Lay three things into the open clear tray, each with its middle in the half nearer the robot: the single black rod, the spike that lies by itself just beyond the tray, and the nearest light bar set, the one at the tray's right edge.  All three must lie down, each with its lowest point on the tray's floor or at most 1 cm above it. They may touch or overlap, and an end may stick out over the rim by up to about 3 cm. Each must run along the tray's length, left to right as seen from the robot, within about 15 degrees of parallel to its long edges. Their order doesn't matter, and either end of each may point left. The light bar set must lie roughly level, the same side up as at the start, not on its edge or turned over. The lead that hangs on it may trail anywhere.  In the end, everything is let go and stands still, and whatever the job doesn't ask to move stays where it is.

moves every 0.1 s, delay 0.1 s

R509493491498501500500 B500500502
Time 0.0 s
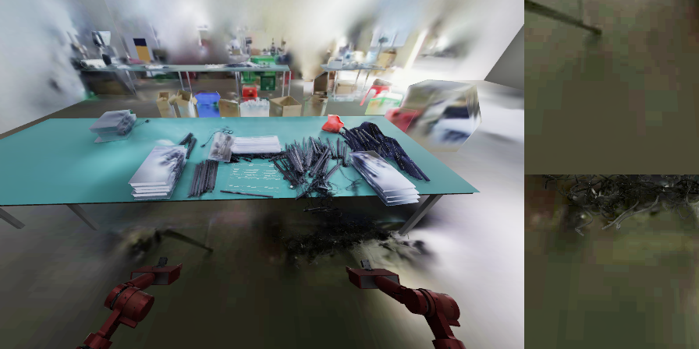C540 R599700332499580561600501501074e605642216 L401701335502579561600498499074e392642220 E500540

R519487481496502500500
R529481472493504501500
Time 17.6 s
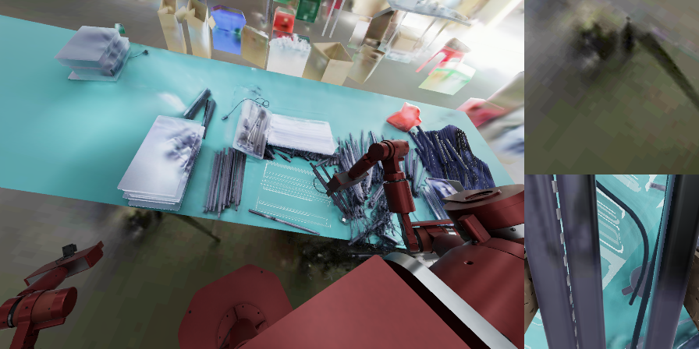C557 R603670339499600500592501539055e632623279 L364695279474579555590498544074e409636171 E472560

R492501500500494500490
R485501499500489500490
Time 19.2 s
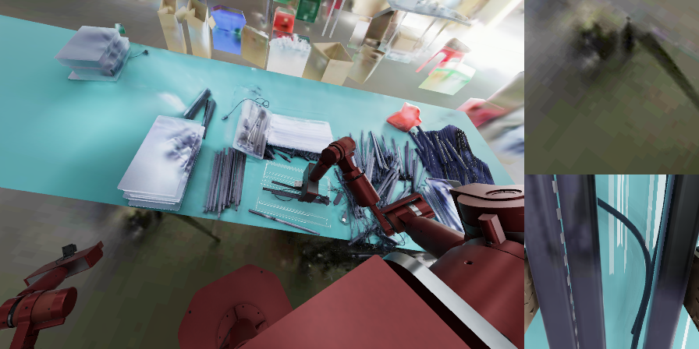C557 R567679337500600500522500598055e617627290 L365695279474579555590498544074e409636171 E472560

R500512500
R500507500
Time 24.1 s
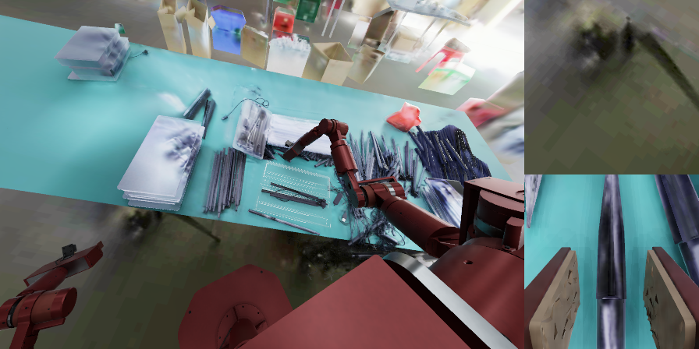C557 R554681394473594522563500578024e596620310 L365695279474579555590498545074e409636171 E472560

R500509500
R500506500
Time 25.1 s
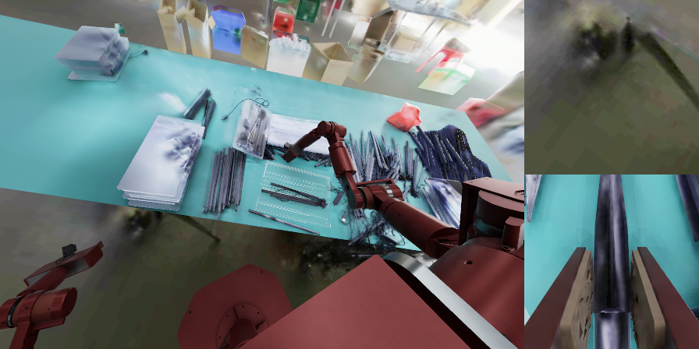C557 R554680392473594521562500578013e595620309 L365695279474579555590498545074e409636171 E472560

R506478485
R504490490
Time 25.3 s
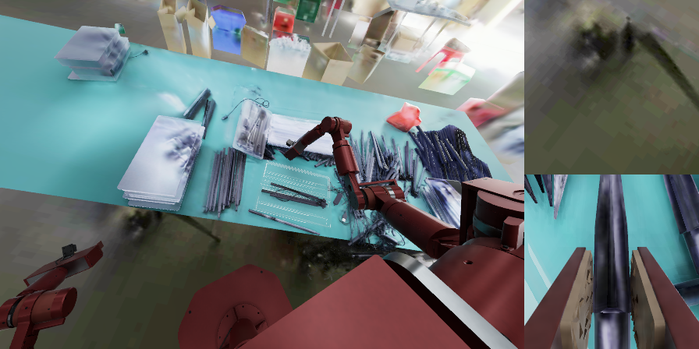C557 R555674390473594521562500578013e596621308 L365695279474579555590498545074e409636171 E472560

R501499498
hold
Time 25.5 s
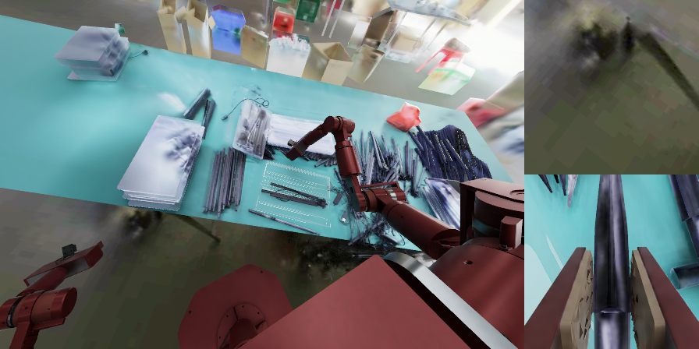C557 R555672388473594521562500578013e597622307 L365695279474579555590498545074e409636171 E472560

hold
R506499487500498500490
R511499473500495500490
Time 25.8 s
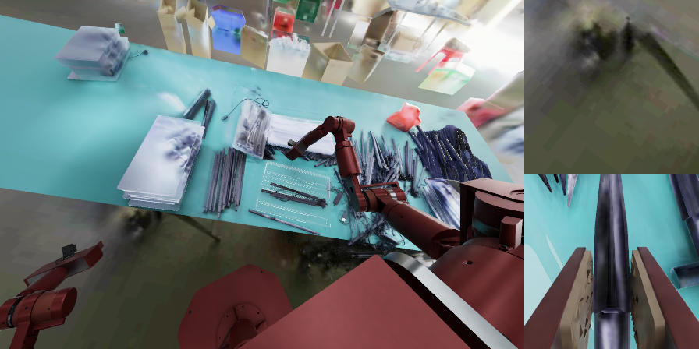C557 R556672387473594521562500578013e598622306 L365695279474579555590498545074e409636171 E472560

R517500458500492500490
R521499449500490500490
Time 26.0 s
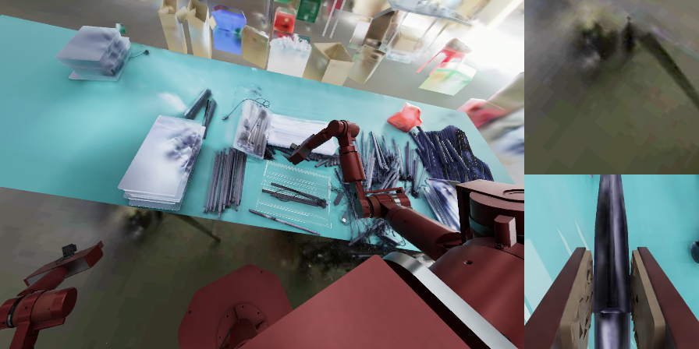C557 R558672380472594520558500581013e602624301 L365695279474579555590498545074e409636171 E472560

R523500445499490499490
R523500445499490499490
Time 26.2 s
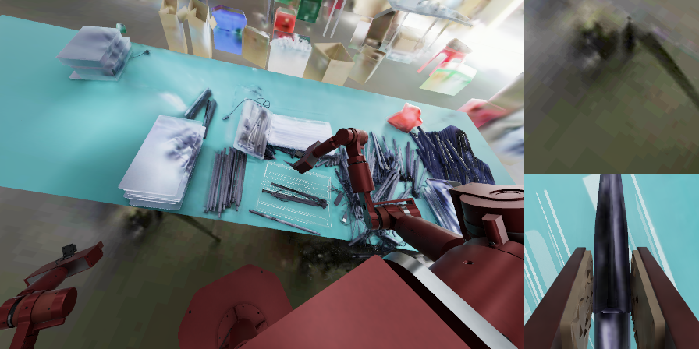C557 R563672368470594518552500585013e609627293 L365695279474579555590498544074e409636171 E472560

R523499444500490500490
R523499444500490500490
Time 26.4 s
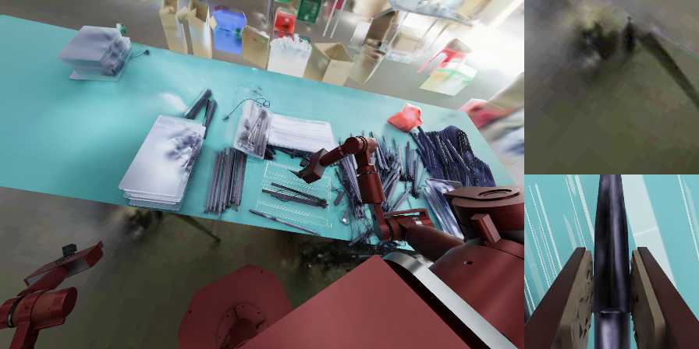C557 R568671354469594515543500590013e619628282 L365695279474579555590498544074e409636171 E472560

R523500445500490500490
R523500445499490500490
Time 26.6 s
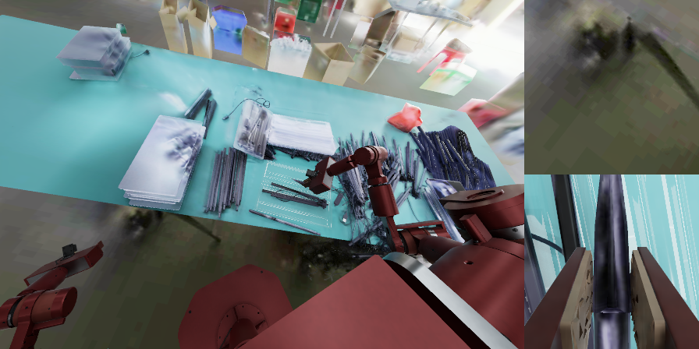C557 R572671344468594513538500593013e625628275 L365695279474579555590498544074e409636171 E472560

R521504449499490499490
R519509454500490499490
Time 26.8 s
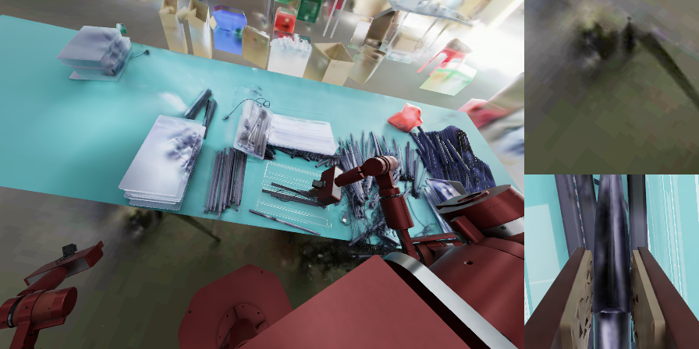C557 R577671333467594510530500595013e632626265 L365695279474579555590498544074e409636171 E472560

R514517468500494500490
R508524481
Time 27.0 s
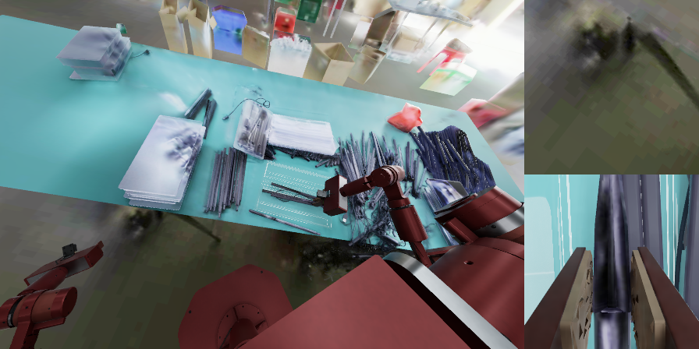C557 R580673324467594508524500597013e637623257 L365695279474579555590498544074e409636171 E472560

R504523491
R502521496
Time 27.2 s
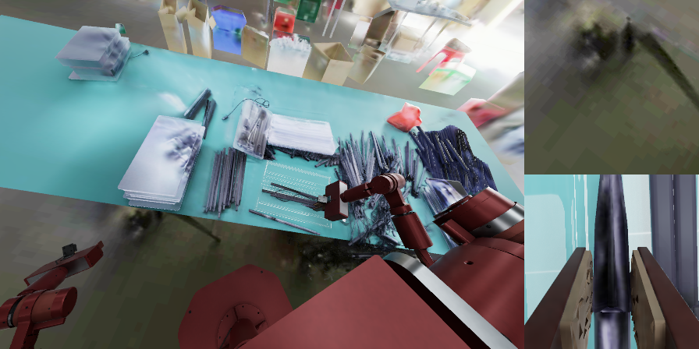C557 R582678321467594509523499597013e638622253 L365695279474579555590498544074e409636171 E472560

R500514500
R500508499
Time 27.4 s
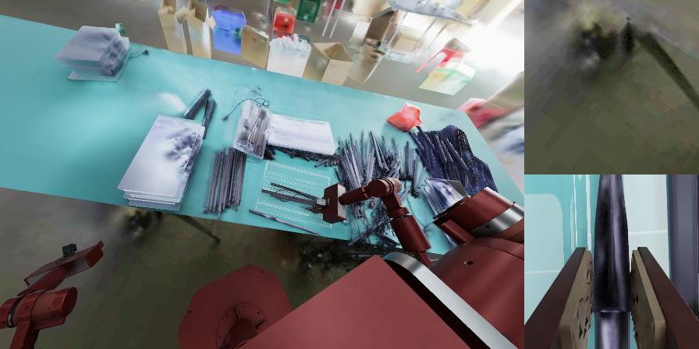C557 R582682321467594508523500597013e637622251 L365695279474579555590498544074e409636171 E472560

R500503500
hold
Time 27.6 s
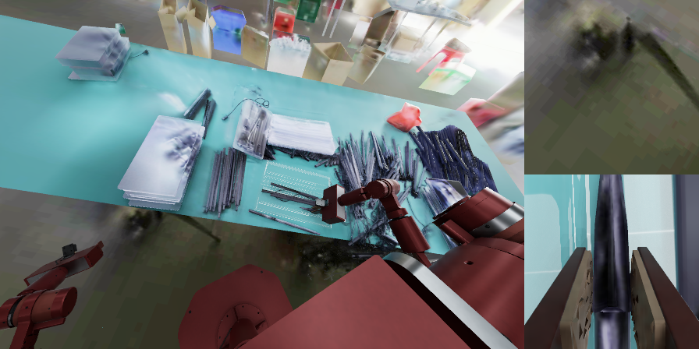C557 R582683321467594508523500597013e637622250 L365695279474579555590498544074e409636171 E472560

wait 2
R500500500500499500514
R500500500500499500509
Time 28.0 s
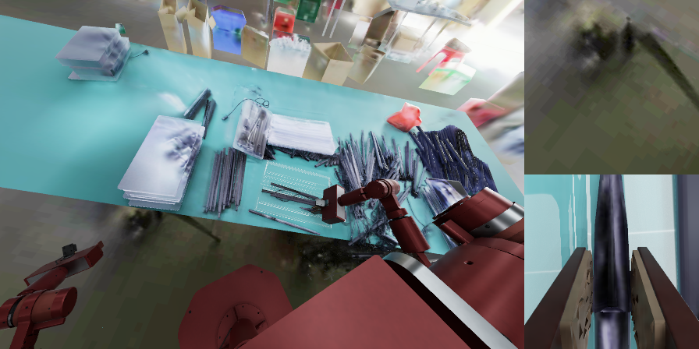C557 R582684321467594508523500597018e637622250 L365695279474579555590498544074e409636171 E472560

hold
hold
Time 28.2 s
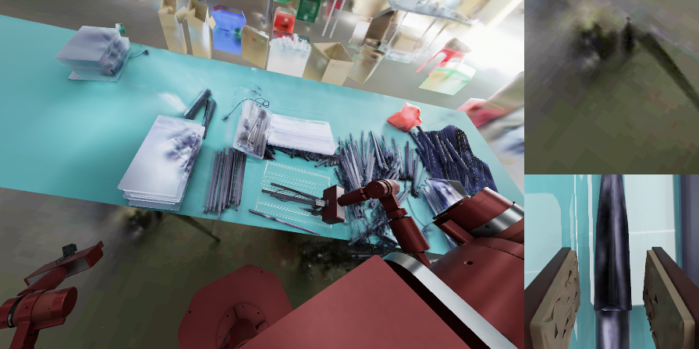C557 R582684320467594508523500597023e637622250 L365695279474579555590498544074e409636171 E472560

hold
hold
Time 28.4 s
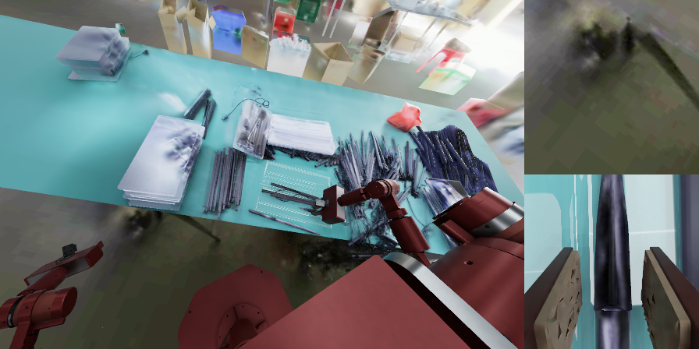C557 R582684320467594508523500597022e637622251 L365695279474579555590498544074e409636171 E472560

hold
R500485500
R499471500
R482473493499501495500
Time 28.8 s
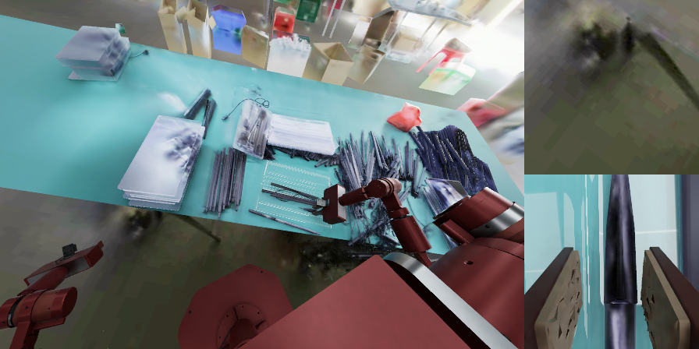C557 R582680320467594507522500597022e637622252 L365695279474579555590498544074e409636172 E472560

R464479486497503490500
R454488484497502487500
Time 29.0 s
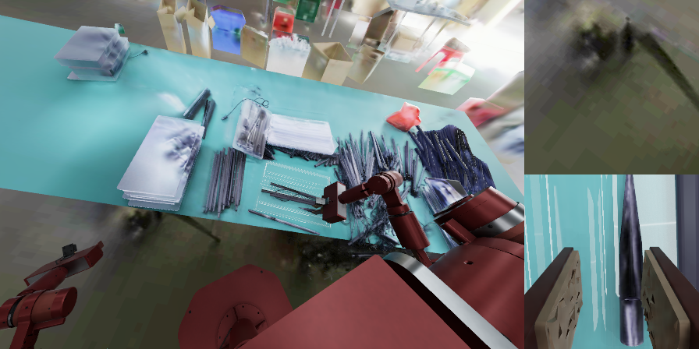C557 R577674318472596506525501597022e634624256 L365695279474579555590498544074e409636171 E472560

R449495483498502486500
R449496484498502488500
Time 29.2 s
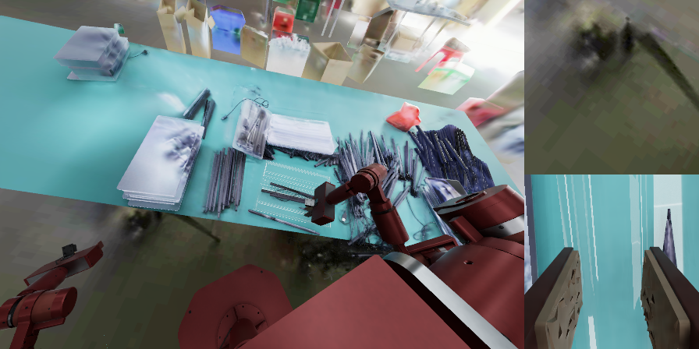C557 R567673314483598503527501596022e624630264 L365695279474579555590498544074e409636171 E472560

R451496484497502488500
R463497488498502491500
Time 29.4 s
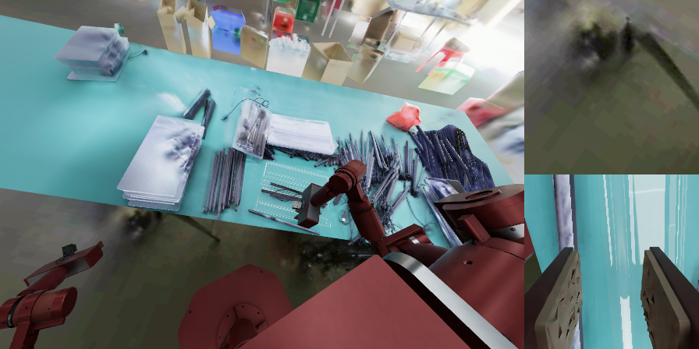C557 R556672310492600502529501596022e610634269 L365695279474579555590498544074e409636171 E472560

R473497492499501494500
R487498496499501497500
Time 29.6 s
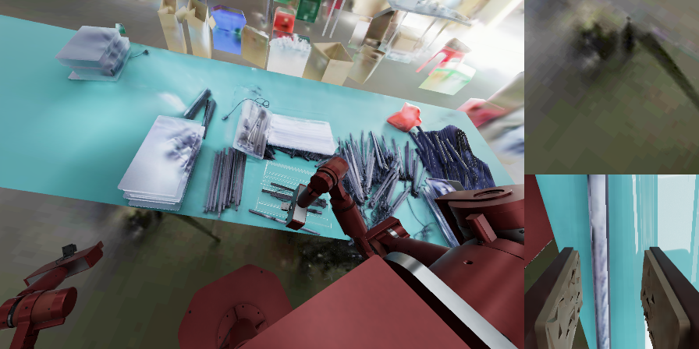C557 R548671308498600500530500595022e600635273 L365695279474579555590498545074e409636171 E472560

R497499499
hold
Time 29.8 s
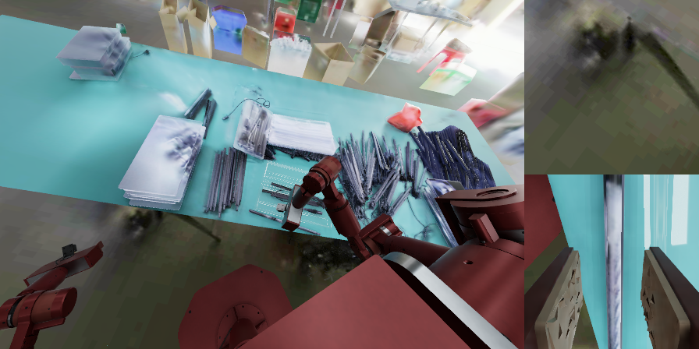C557 R546671307499600500530501595022e597636274 L365695279474579555590498545074e409636171 E472560

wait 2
R500506499
R500512499501499500500
